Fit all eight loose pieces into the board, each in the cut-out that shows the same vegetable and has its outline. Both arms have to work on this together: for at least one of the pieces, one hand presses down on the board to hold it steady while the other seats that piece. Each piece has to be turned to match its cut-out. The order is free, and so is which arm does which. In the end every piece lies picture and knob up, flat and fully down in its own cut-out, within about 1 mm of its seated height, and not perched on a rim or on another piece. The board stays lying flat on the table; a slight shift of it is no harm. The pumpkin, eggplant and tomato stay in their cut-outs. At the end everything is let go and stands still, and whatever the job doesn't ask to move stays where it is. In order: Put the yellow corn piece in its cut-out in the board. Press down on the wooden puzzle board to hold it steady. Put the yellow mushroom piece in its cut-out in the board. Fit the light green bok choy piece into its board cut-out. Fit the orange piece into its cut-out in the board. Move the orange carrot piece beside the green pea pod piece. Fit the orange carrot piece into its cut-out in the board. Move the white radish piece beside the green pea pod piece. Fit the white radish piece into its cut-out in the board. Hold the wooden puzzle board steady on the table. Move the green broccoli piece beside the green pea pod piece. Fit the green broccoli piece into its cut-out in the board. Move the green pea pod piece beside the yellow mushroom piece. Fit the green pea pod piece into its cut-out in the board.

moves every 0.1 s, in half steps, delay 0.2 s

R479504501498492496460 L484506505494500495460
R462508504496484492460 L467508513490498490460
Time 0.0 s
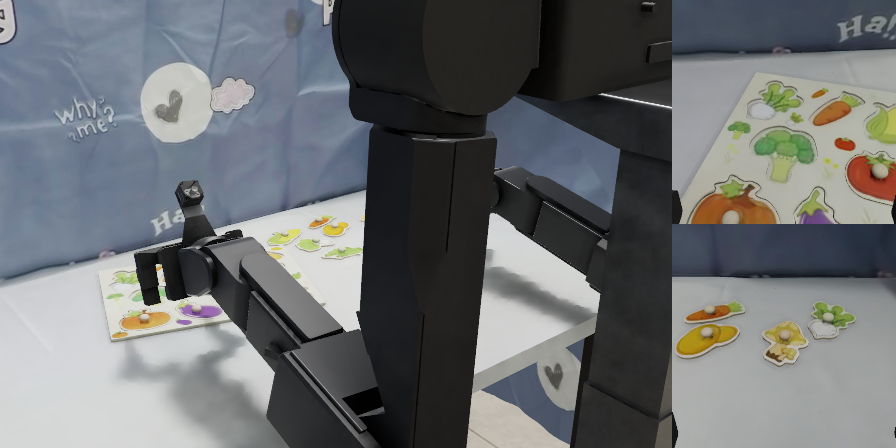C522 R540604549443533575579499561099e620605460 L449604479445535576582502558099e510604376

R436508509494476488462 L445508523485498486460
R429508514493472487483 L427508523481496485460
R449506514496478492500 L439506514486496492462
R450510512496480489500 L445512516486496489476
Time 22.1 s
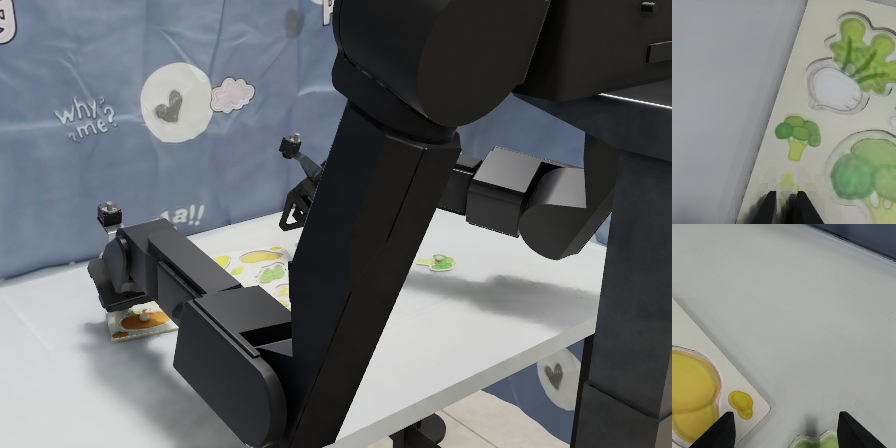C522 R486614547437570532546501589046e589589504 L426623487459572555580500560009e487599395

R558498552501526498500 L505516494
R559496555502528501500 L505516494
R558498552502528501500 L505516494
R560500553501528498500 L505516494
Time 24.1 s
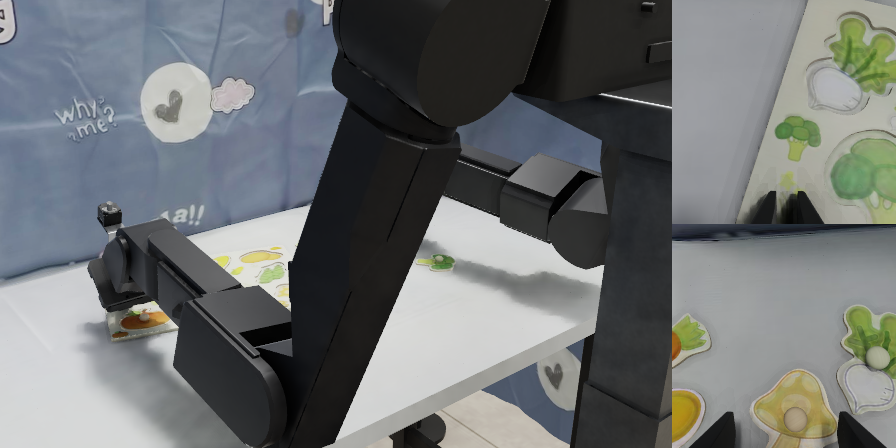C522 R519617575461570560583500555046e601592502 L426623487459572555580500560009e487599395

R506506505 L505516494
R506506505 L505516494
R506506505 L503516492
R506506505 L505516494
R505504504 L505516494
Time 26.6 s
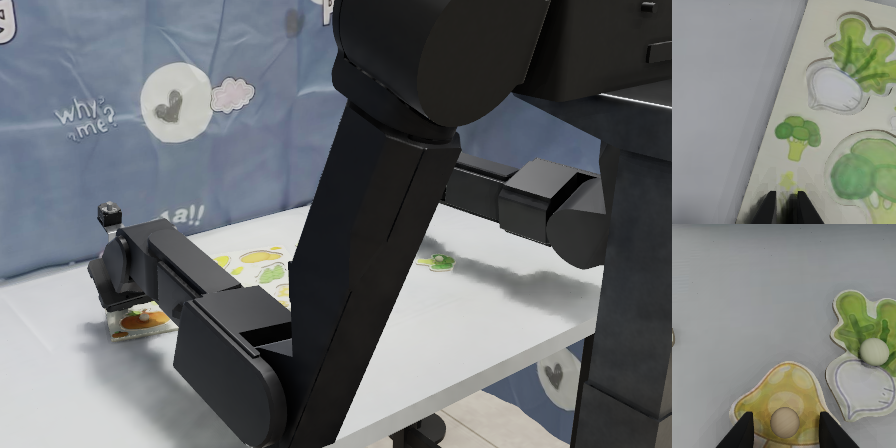C522 R520623577462571560584500553029e600592502 L426623487459572555580500560009e487599395

R494494501 L505516494
R498494503 L505516494
R499494502 L505516494
R500498500 L505516494
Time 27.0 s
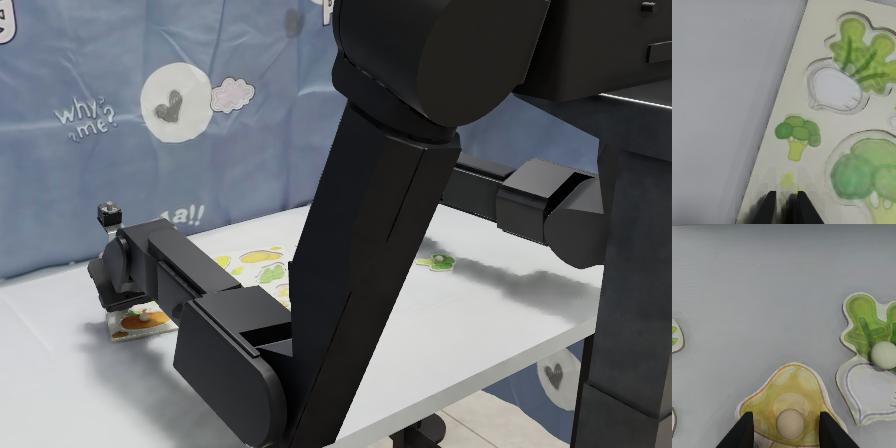C522 R519623577462571559584500554029e599592502 L426623487459572555580500560009e487599395

L505516494
L505516494
R498502503503500500500 L505516494
R496504505506500502500 L505516494
R498504503 L505516494
R500506500 L505516494
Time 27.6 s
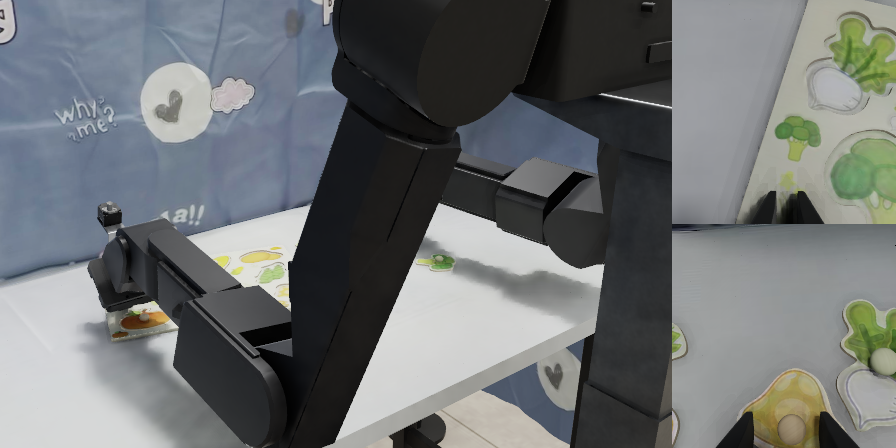C522 R518622578461569561584500554029e599592502 L426623487459572555580500560009e487599395

R501506498498500499477 L505516494
R501506498498500499477 L505516494
R500504500498500499489 L505516494
R500504500 L505516494
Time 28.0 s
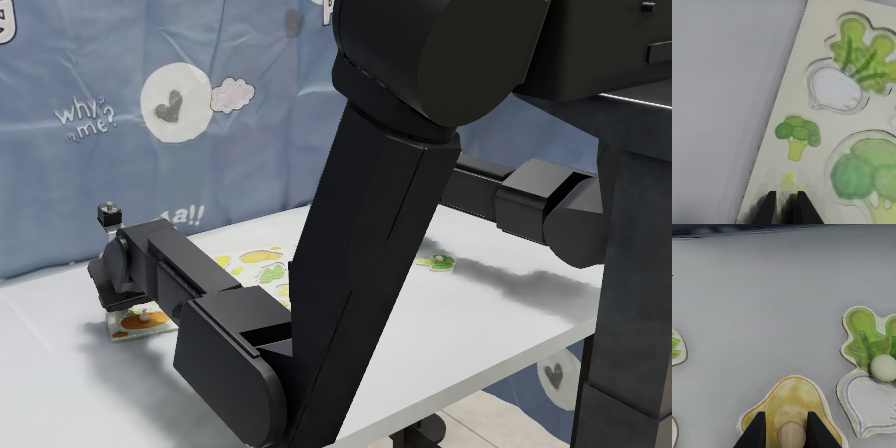C522 R518622578461569561584500554011e599592502 L426623487459572555580500560009e487599395

L505516494
R501504498 L505516494
R500480500502500501490 L505516494
R499456502503502502490 L505516494
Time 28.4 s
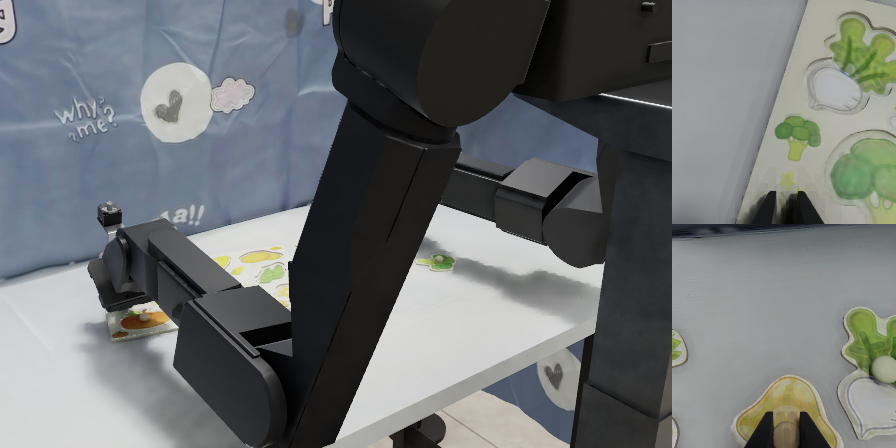C522 R518622578461569561584500554011e599592502 L426623487459572555580500560009e487599395

R488444476505498504504 L505516494
R476436452505494504500 L505516494
R467456432505492504500 L505516494
R465486418503492502490 L505516494
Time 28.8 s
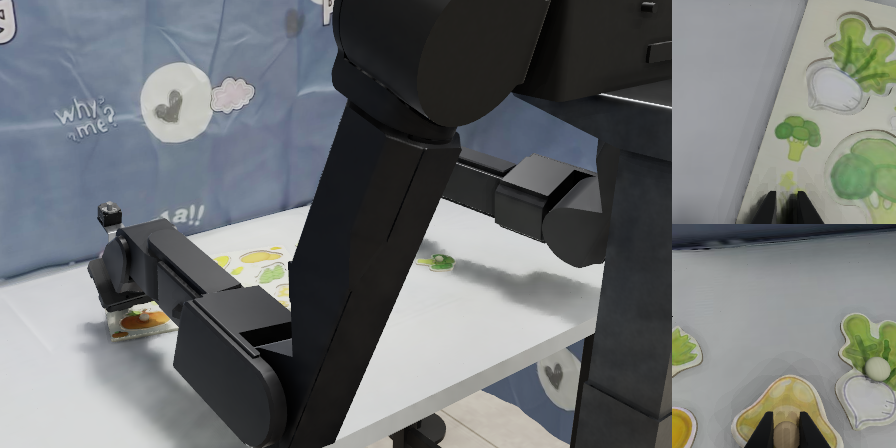C522 R516613574460568561584500554011e598593500 L426623487459572555580500560009e487599395

R471504420498492499490 L505516494
R473500424500492500504 L505516494
R473492429502494501500 L505516494
R473496427500494503500 L505516494
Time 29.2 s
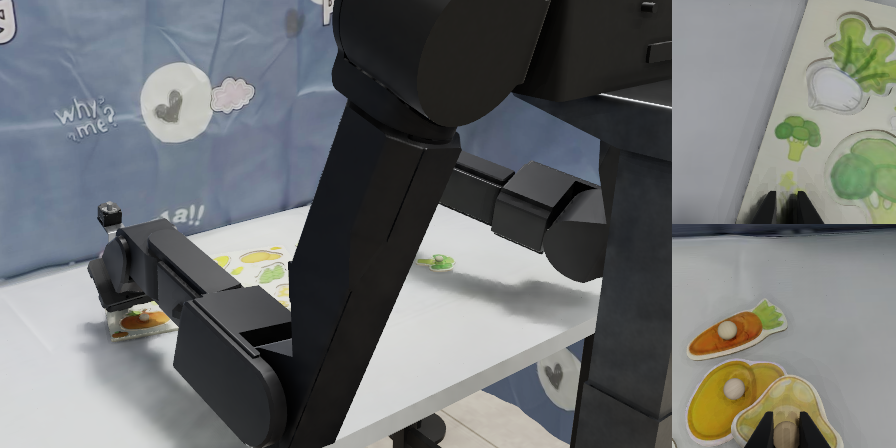C522 R510613561459569560582499558011e596595496 L426623487459572555580500560009e487599395

R471500423499492502490 L505516494
R474500422499492502490 L505516494
R475496428502494501504 L505516494
R474498425500494500500 L505516494
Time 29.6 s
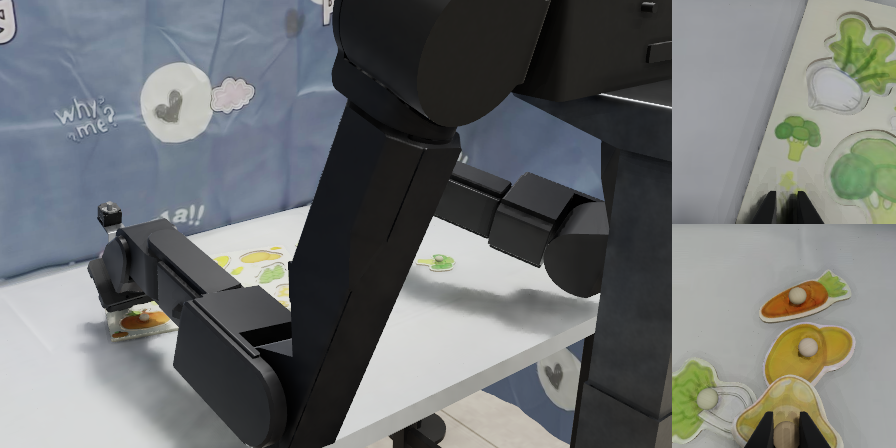C522 R505613548456569557579499561011e594598490 L426623487459572555580500560009e487599395

R472500421499492502500 L505516494
R474498425499494502490 L505516494
R477500425499494502490 L505516494
R474498425499494502504 L505516494
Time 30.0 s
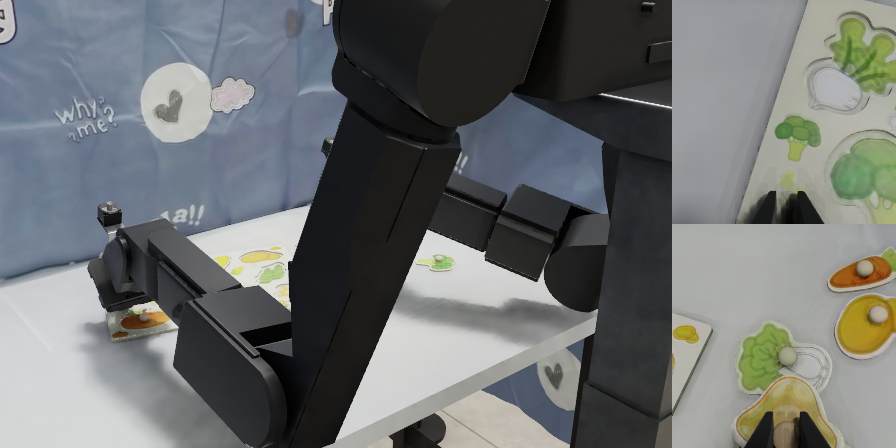C522 R499613535455570556577499564011e590600483 L426623487459572555580500560009e487599395

R476498426499494502500 L503516492
R474498425499494502500 L505516494
R475498423499494502490e489502484 L505516494
R476500426497494500490e490500490 L505516494
